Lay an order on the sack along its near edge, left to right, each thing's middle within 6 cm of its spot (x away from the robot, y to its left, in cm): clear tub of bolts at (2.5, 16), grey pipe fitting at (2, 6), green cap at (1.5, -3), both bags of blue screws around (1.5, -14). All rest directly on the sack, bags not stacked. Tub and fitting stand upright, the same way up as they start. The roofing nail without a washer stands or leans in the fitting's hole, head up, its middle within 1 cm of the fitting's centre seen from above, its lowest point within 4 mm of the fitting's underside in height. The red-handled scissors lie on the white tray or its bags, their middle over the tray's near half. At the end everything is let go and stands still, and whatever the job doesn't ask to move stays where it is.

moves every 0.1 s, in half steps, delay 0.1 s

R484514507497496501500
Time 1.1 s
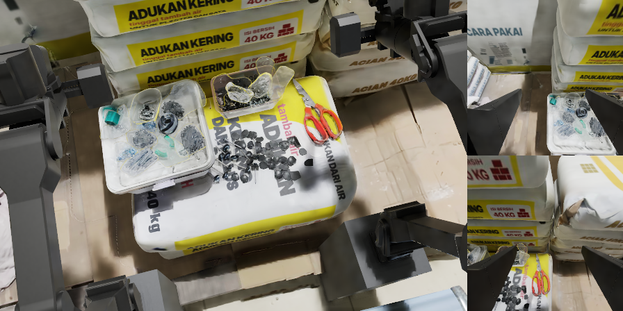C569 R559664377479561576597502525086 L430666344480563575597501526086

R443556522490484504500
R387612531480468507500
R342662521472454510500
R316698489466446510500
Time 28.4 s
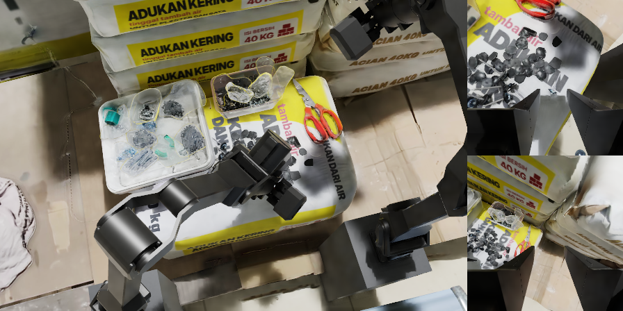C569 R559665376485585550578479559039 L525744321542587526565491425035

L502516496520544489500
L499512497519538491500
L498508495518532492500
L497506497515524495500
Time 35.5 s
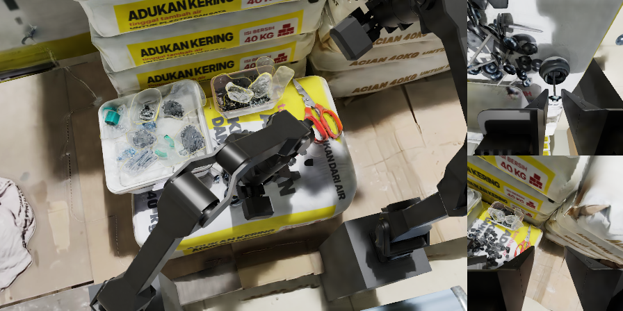C569 R559665376485585550578479559039 L499746317453588489523500403014

L503510499500500500521
L500506500500500500521
L500500500500500500513
hold
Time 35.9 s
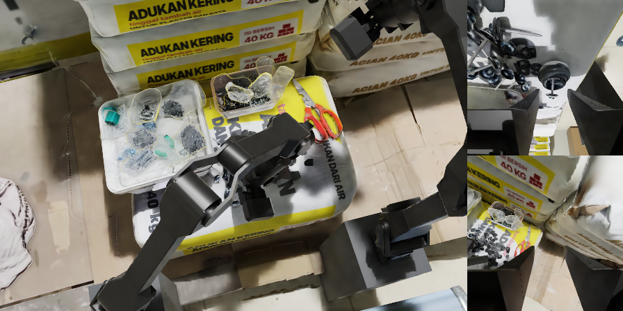C569 R559665376485585550578479559039 L499747317453588489523500403034

hold
hold
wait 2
L504474502
L508448501
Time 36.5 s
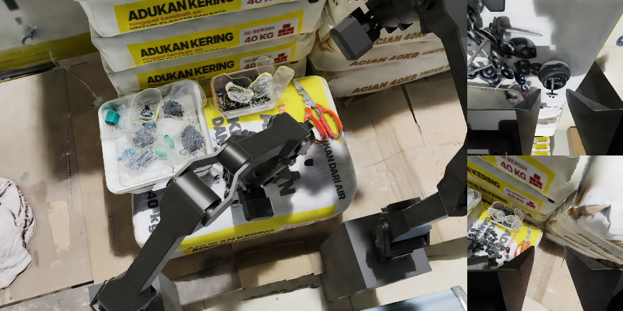C569 R559665376485585550578479559039 L499746317453588489523500403033

L508436501504494495517
L504436500508486490517
L502436501509484489522
L501436498506484490513
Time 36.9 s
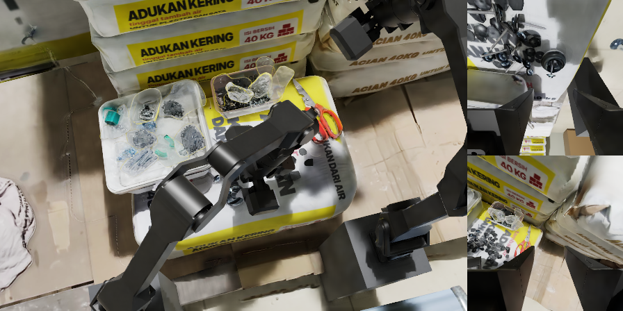C569 R559665376485585550578479559039 L501733317458590489531503405058

L501438498508486490522
L501440498508486490513
L500464500505490493508
L500488500
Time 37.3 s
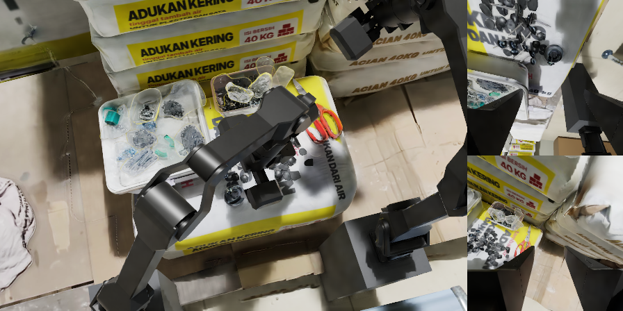C569 R559665376485585550578479559039 L501722317464593490539506408080

hold
hold
hold
hold
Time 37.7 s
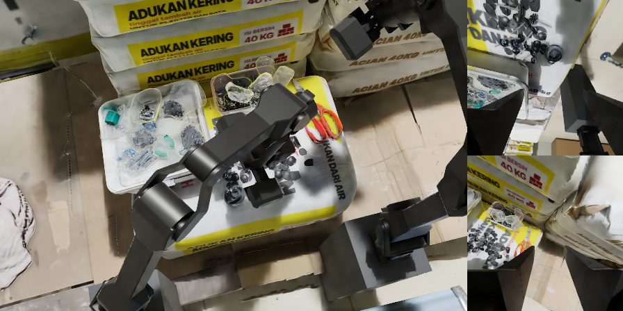C569 R559665376485585550578479559039 L501722317465593490540505408080

L496502505499496497500
L484506524505484489500
L468510552509466478500
L450512574516448467500
L431508593521438461500
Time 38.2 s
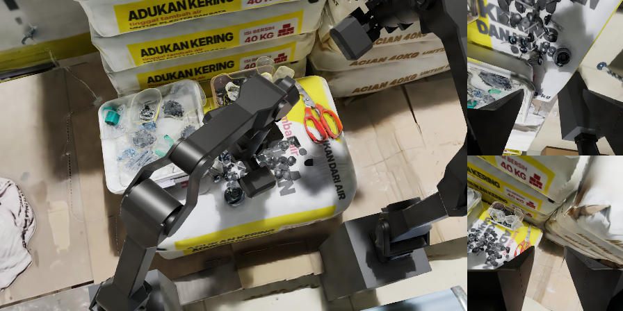C569 R559665376485585550578479559039 L495724326479597489558503419080

L410504601527432457500
L391494606534430455500
L374486600537430459500
L368476588538436461500
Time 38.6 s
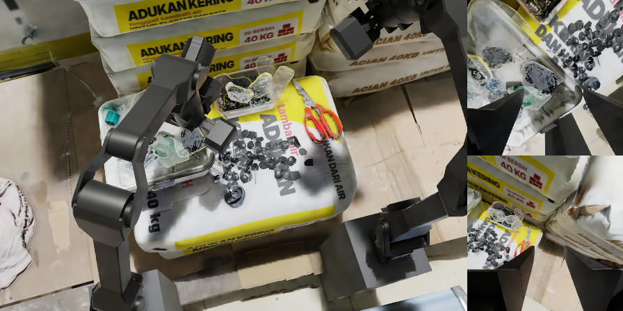C569 R559665376485585550578479559039 L476723347510599508589494456080

L369472571537444468500
L380470550534454475500
L405476530527466483500
L441482517515478489500
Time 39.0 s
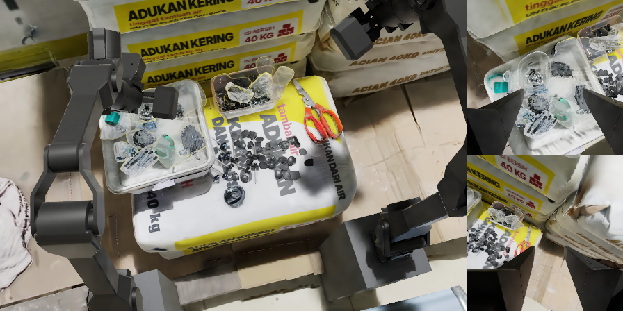C569 R559665376485585550578479559039 L453718359520591536598484485080

L475492507506490496500
L497498503
L500498500
hold
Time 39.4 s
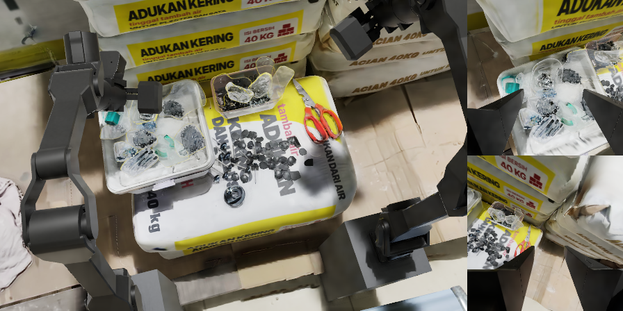C569 R559665376485585550578479559039 L450717360521590539598482489080

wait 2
L499522513
L500566532
L501580535
L499548517
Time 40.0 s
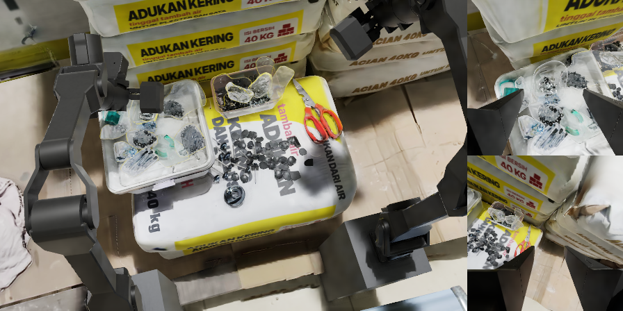C569 R559665376485585550578479559039 L450727365521590539598482489080

L500512504
hold
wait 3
L500510504507502499500
L501522509516504498500
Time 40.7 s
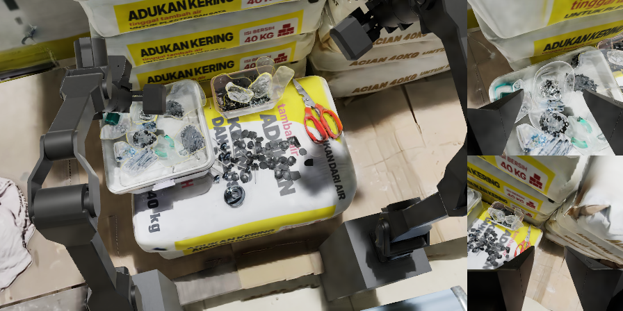C569 R559665376485585550578479559039 L450729366521589540598482489080

L501522507514504497500
L502522505507502499500
L504524506
L504532506503502499500
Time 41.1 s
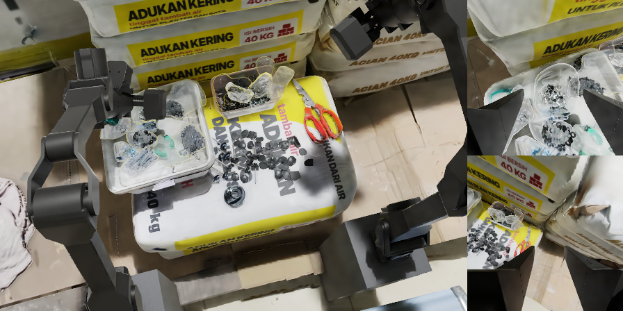C569 R559665376485585550578479559039 L450734367523586546597482486080

L502524505
L500518504
L502514501
L504508502500500500495
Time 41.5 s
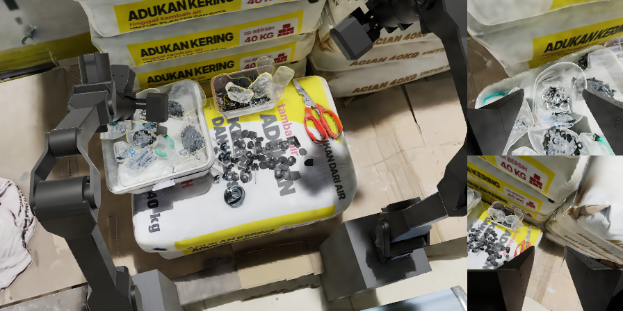C569 R559665376485585550578479559039 L451738368523585547597482485080

L503504499498500499495
L500500500500500500490
L500500500500500500490
L498502499500498500490
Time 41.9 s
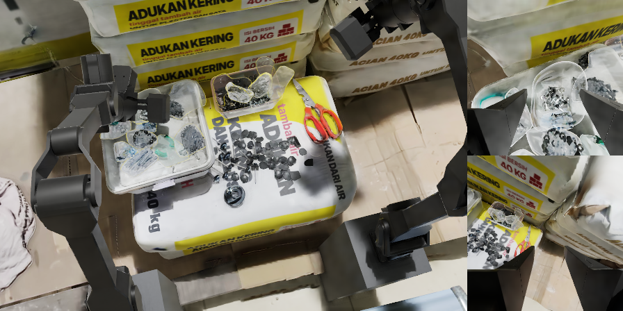C569 R559665376485585550578479559039 L451738368523585547597482484059

L500500500500500500490
L499502497498500499490
L500502500500500500490
L499500502500500500495
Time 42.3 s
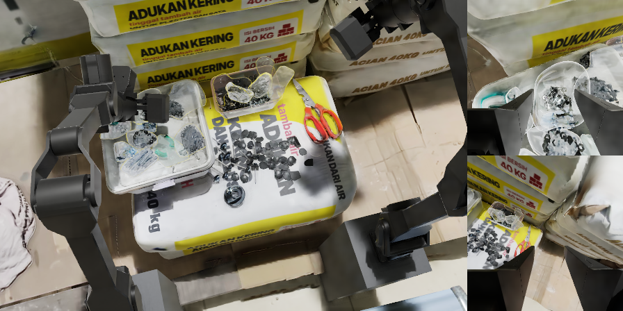C569 R559665376485585550578479559039 L451738368523586546597482485052

L500500500500500500495
L499480491500500500490
L499460480500500500495
L507446466507500505495
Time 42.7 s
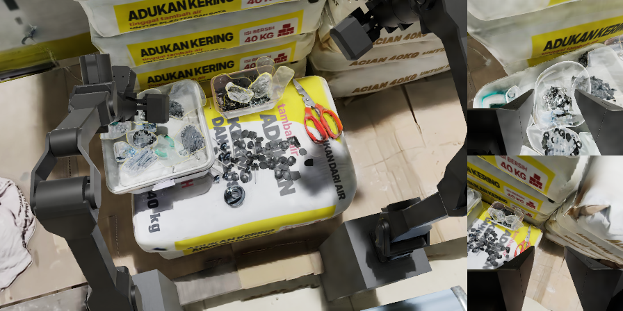C569 R559665376485585550578479559039 L451735366523586546597482485051

L516442455512500512495
L521454455514498512505
L519460460514498512500
L512480477508500508500
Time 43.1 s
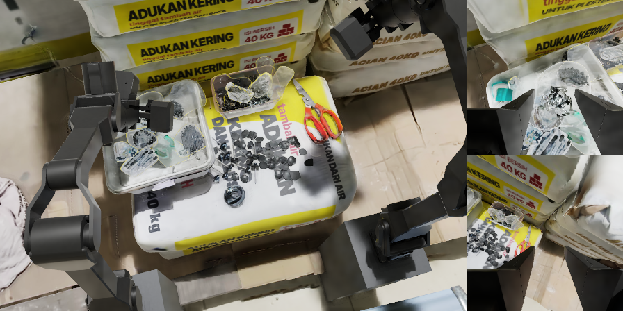C569 R559665376485585550578479559039 L454725358517583554598490484051

L503494493
hold
hold
hold
